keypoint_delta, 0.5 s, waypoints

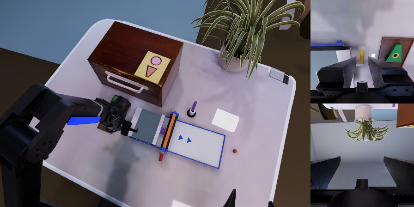R 236 495 -60, 29 18 94, -95 -4 30, 90. L -168 748 194, 3 100 9, -94 0 33, 25. Camera 803, -2 92 39, 100 2 0

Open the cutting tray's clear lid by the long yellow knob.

L499513500496500500504500497
